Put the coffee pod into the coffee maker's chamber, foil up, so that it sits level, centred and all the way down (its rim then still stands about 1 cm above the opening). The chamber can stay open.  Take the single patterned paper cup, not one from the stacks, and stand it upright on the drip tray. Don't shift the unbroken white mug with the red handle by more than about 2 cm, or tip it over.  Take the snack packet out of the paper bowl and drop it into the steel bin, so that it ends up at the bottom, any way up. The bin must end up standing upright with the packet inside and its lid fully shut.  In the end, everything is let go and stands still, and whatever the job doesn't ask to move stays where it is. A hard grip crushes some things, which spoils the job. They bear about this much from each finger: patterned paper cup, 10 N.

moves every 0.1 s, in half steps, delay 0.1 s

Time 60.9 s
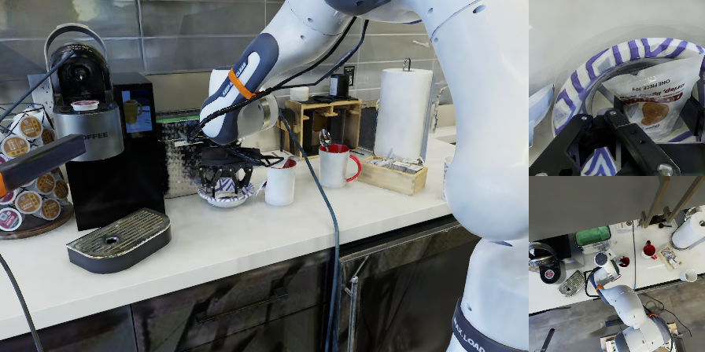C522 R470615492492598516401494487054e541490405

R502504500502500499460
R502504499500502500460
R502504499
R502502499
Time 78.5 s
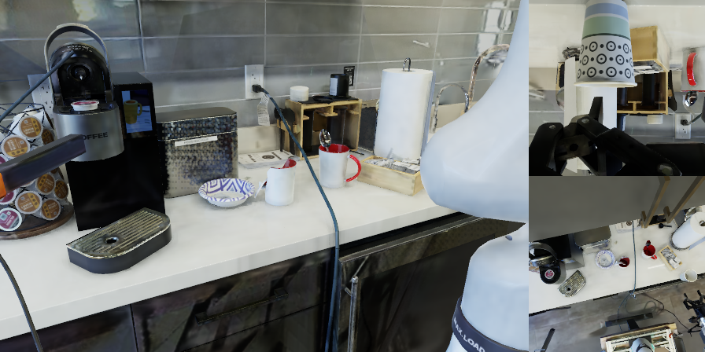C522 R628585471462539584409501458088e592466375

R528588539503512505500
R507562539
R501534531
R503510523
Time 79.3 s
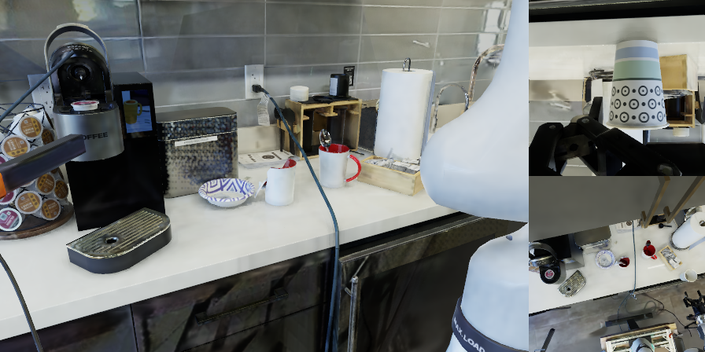C522 R634598475469539587406500466088e596472388

R501500506
hold
hold
hold
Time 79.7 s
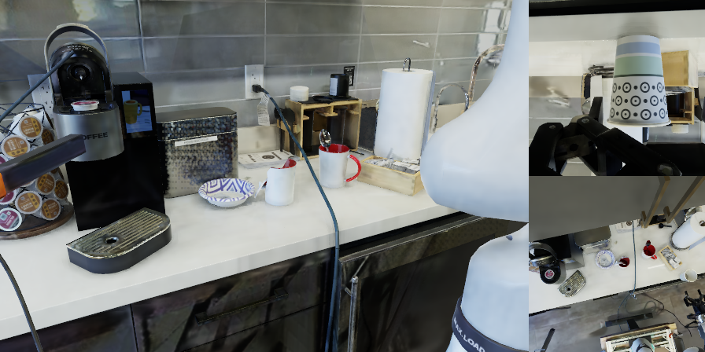C522 R634597476468537587406500465088e597473389

hold
hold
hold
R490510524
R480522549
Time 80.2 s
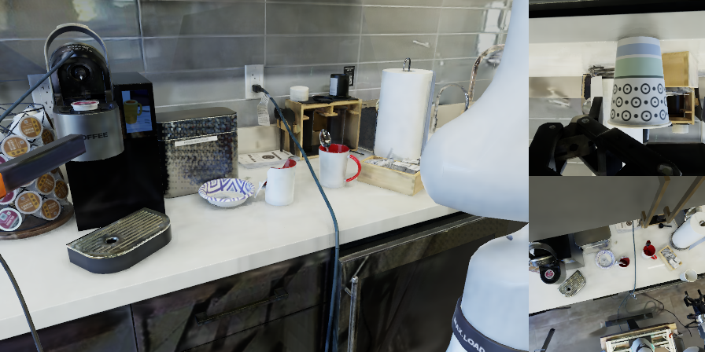C522 R634597476468537587406500465088e597473390

R474534570
R469546581
R472548578
R477546573495500497500
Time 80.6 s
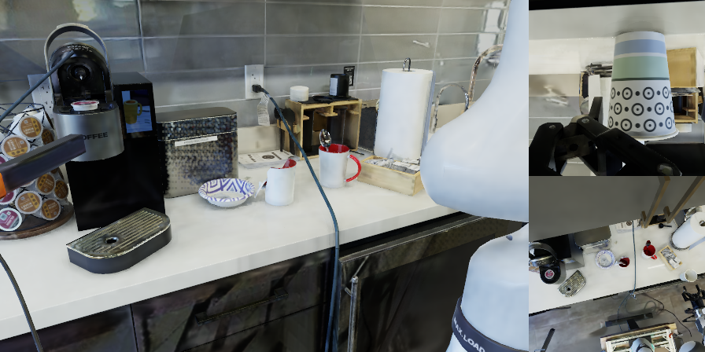C522 R629600487467534588406499465088e597476395

R483538564493500494500
R489530557493502494500
R491520549495502495500
R492514545495502497500e473516529
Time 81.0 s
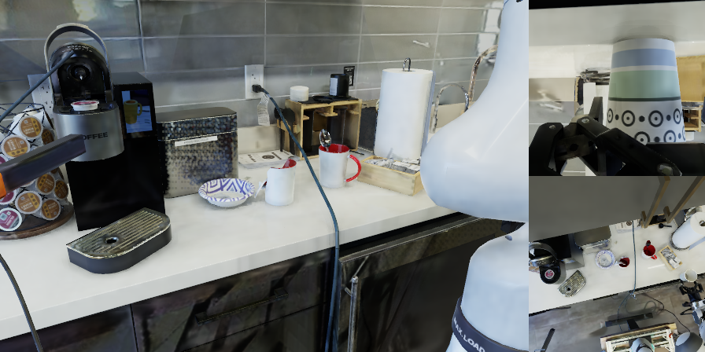C522 R626604496466535588407499464088e595480401

R497512530495502497500e476510523
R500512516493502496500
R504510507492504498492
R508508502494504499492
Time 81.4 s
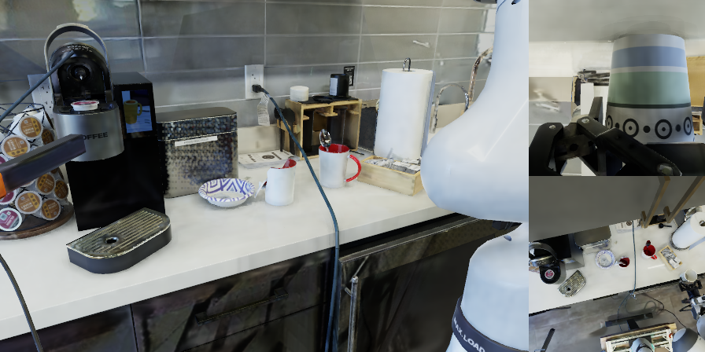C522 R624605500466535587407501464087e594481404

R510506500494504499495
R508506500494504499500
R504506501494504501500
R500504502
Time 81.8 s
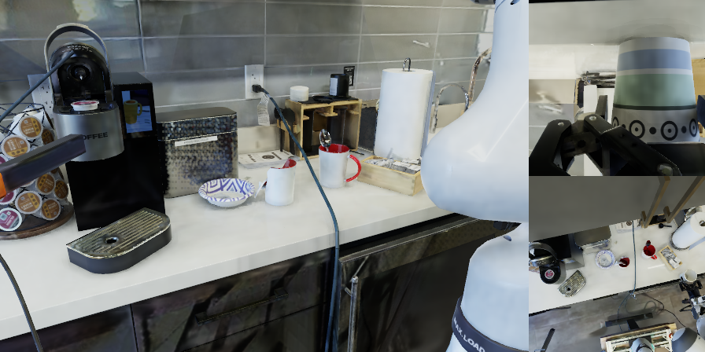C522 R626605499467536587406500465080e593482404

hold
hold
hold
R503500497
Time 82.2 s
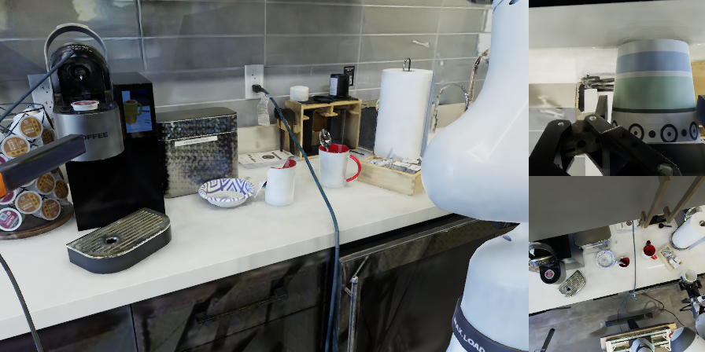C522 R625606500468538587406499466080e592481404

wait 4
R500480498
R500460498
R501432496
R500408492
R477378474500494498500
R457360457500488500500
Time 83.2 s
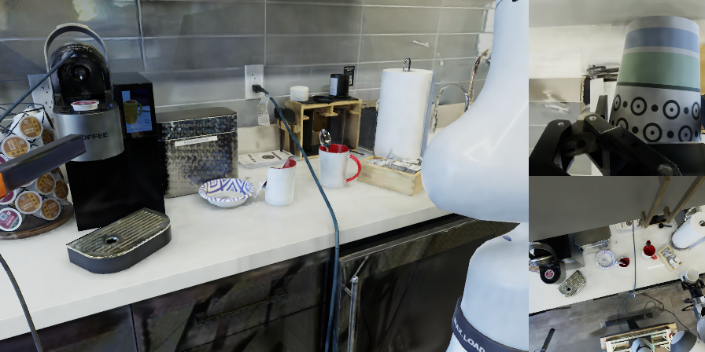C522 R627599501469537587406500467080e591478400

R405368439500480500500
R365382428500474500500
R330404419500470500500
R314418416500466502500
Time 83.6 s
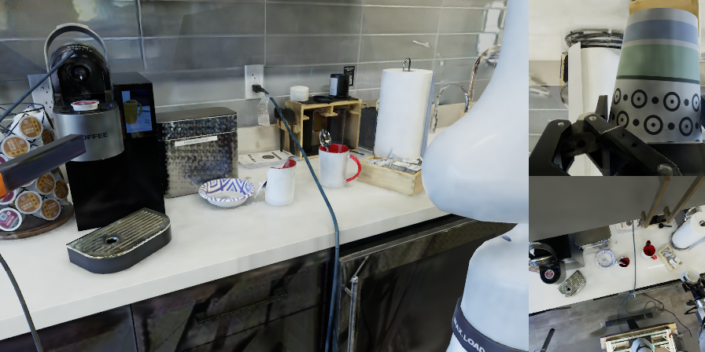C522 R617582497462538584409500459080e588469385

R308434414500464502500
R311442413500464500500
R313454413500464500500
R313460413500464498500
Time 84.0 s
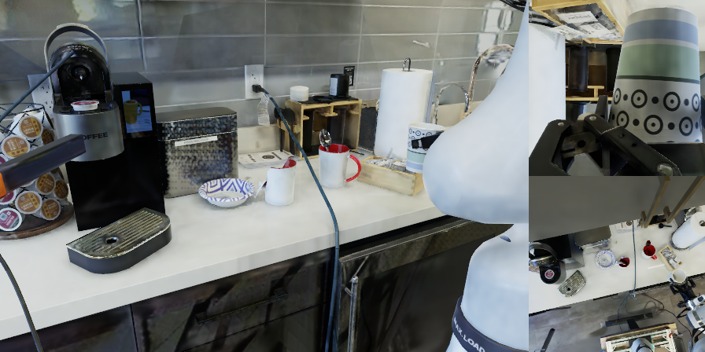C522 R591573488448537577417499444080e583463369

R313468413500464498500
R315476412500464498500
R317482412500464498500
R321486415500464498500
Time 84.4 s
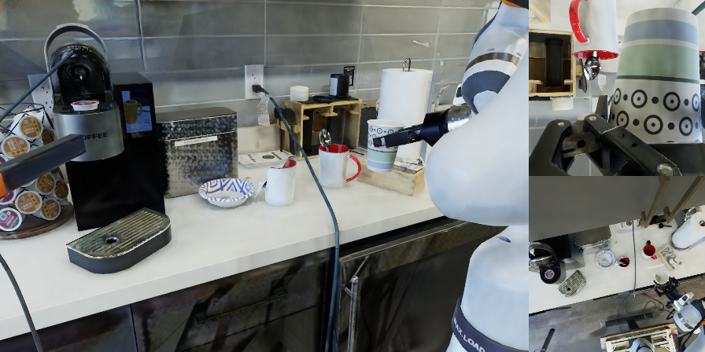C522 R559570477433537564430499428080e580461357

R324490418500464498500
R325490422502466499500
R327492423502468499500
R328494425502468499500
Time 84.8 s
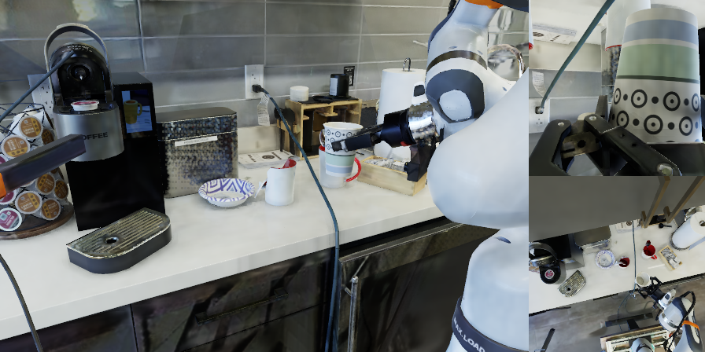C522 R536569469423537552443499418080e578461352

R330496426502468499500
R332498426502466499500
R333502431502466499500
R332506436503466497500
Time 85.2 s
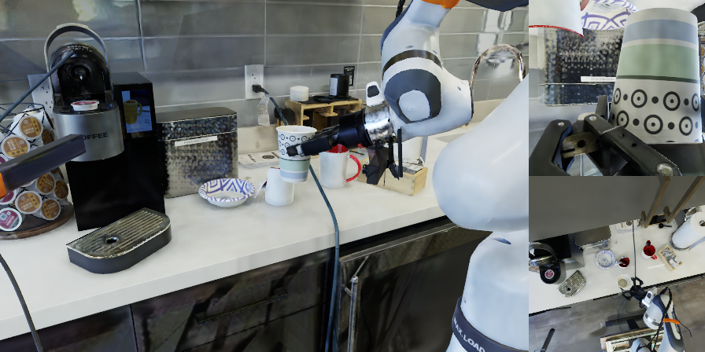C522 R509568458415537538458498409080e576461351

R330514444505468497500
R327522448505466497500
R326534452505466497500
R328544454505466497500
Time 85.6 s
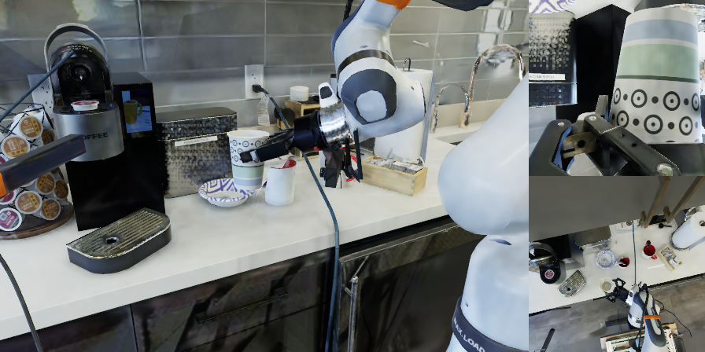C522 R483568447410536523474497403080e571461356

R329554458505466497500
R329560458507466497500
R332562465507468497500
R334562472507468497500
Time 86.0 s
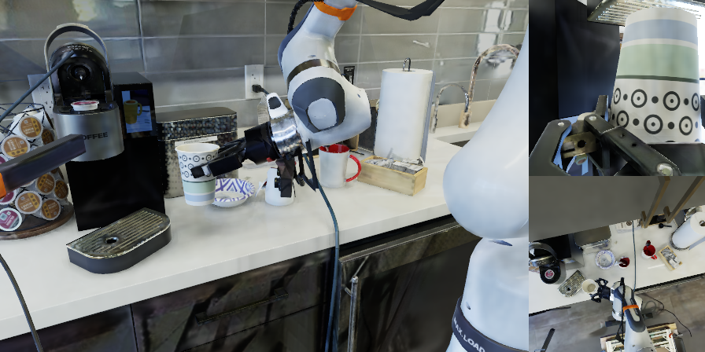C522 R458574438407537507491497400080e562463367

R344558480506470499500
R353556488506472499500
R376550494506474499500
R394544498508478500500
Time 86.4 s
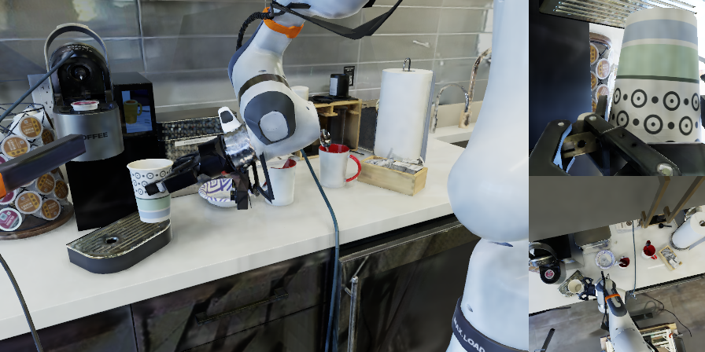C522 R437580433407537494505496400080e551469380

R430532502508484500500e450538540
R458520505509490498500e468524521
R481510504509492498500
R493504503509494498500
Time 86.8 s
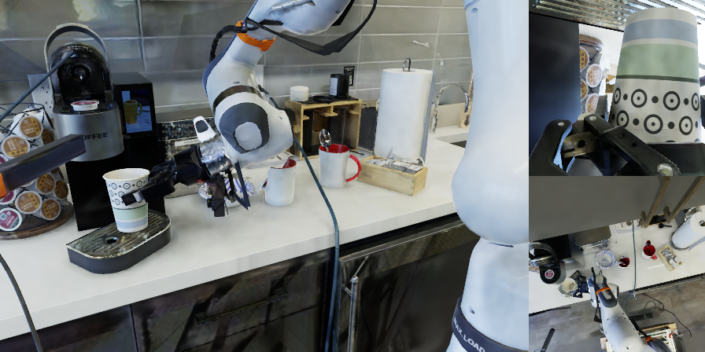C522 R426585432407536489510497401080e544474386

R498500501507494497500
R498502500507494497500
R499502498506494499500
hold
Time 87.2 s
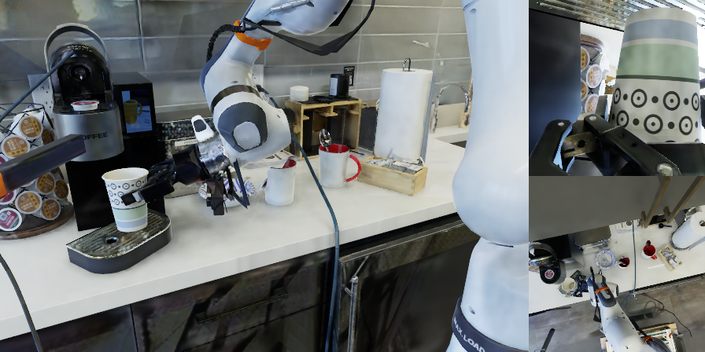C522 R426585433408537489512499401080e544475387

hold
hold
hold
hold
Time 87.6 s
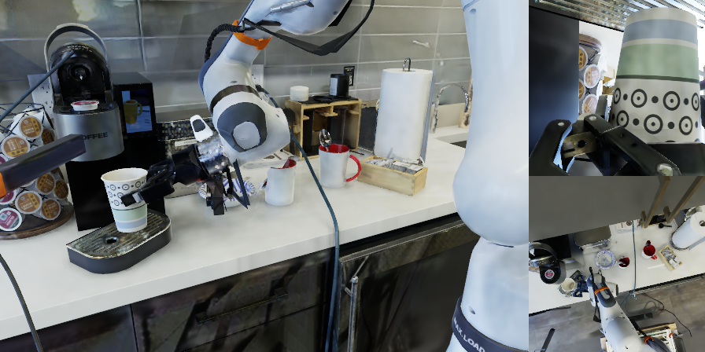C522 R426585432408538488513500401080e544475387

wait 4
R498510500
R496522499
R496530499
R496532501
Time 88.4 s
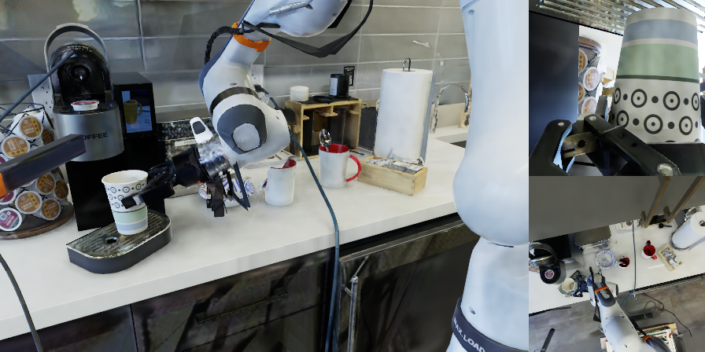C522 R426587432408538488514500401080e543476388

R496532501498502501508
R495532503498502501508
R497524497499504504505
R498516489
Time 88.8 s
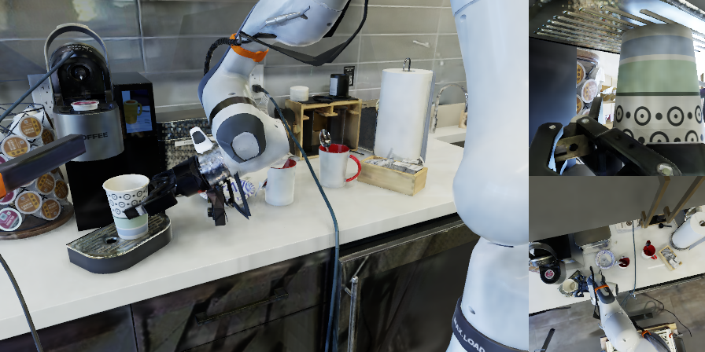C522 R426593432409539487514500401088e541478390

R498506491
R500498492
R499494494
R501492496
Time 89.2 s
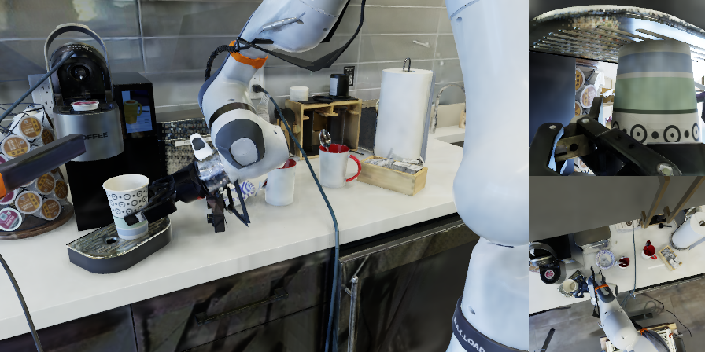C522 R426595431409539487514501401088e540479391

R501492496
R501492496
R503494495
R503496495
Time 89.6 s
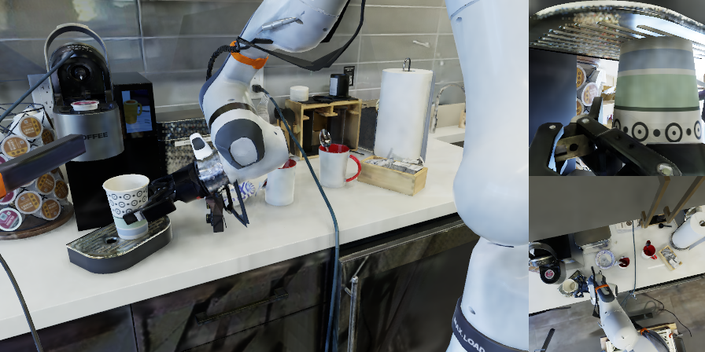C522 R425594432408538488513500401088e540479391

R505498495
R505496495
R505496497
R502494499
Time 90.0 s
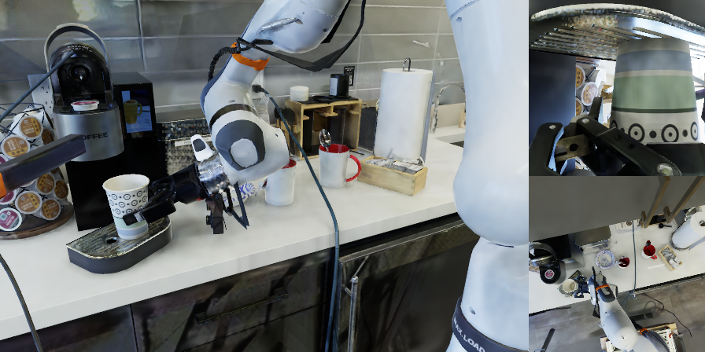C522 R425595431408537488513500401088e540479391

R502494499
R502494500
R502496500
hold
hold
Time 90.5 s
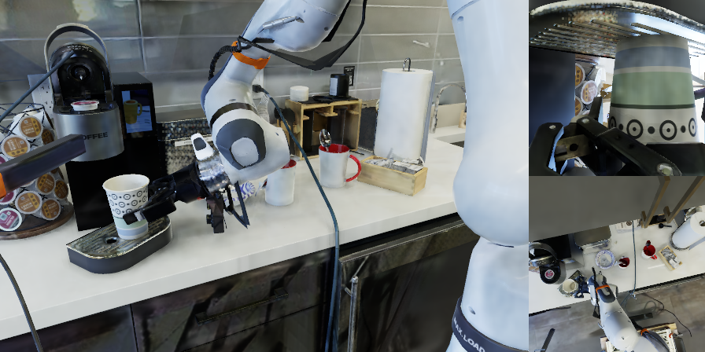C522 R426594431408537488513500401088e541478390

hold
hold
R519500505
R537496509
R565488513
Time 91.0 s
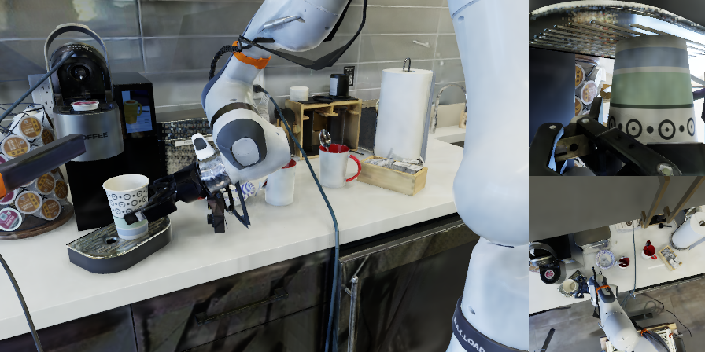C522 R427594431408537489512500401088e541478390

R583478513
R596452510
R601428505
R590420500
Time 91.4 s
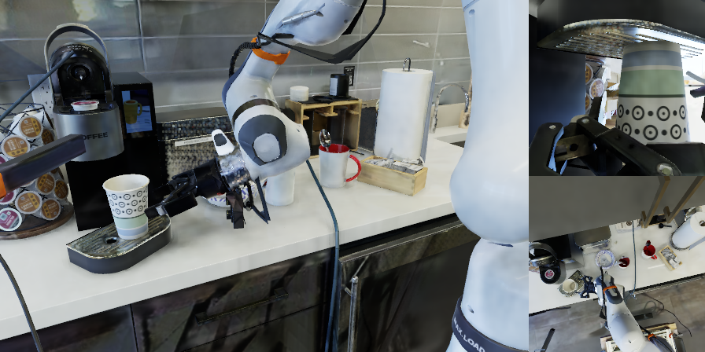C522 R437591434407537490511501401088e546474388

R577420495
R550444489497496497500
R528470486495496497500
R511490486495496497500
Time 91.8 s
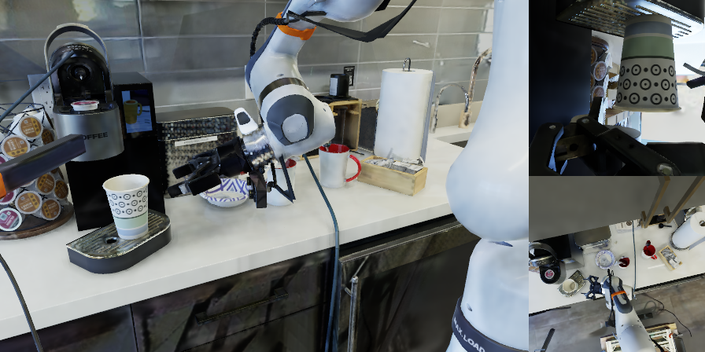C522 R447581436407536491511503401088e554468380

R505502489495496497500
R502504492495496497500
R501502496495496497500
hold
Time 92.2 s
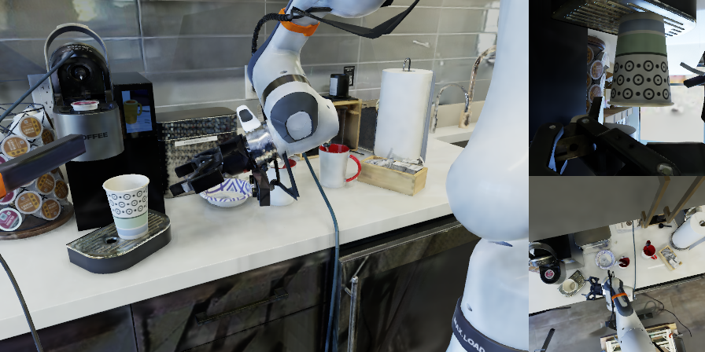C522 R449580434408537490512501401088e555467378

hold
R497498505
R497496505
R497498505
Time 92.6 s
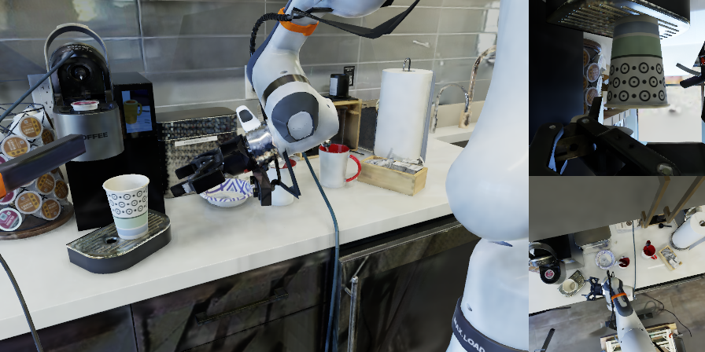C522 R449580434408538488513500401088e555467378

R497498505
R497500503
hold
hold
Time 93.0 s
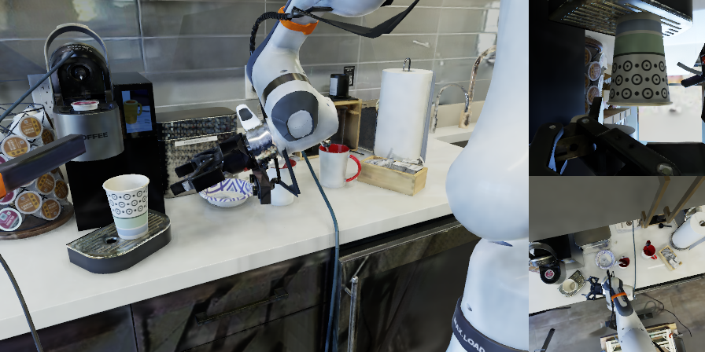C522 R449580434408537488513500401088e555467379

hold
hold
hold
hold
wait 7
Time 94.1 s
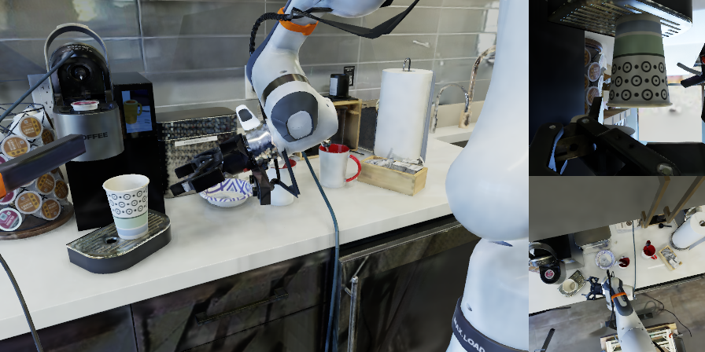C522 R449580434408538488513500401088e555467379

hold
hold
hold
hold
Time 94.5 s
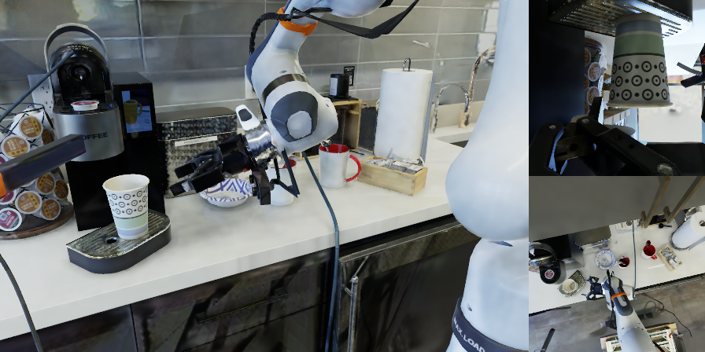C522 R449580434408537488513500401088e555467379

done
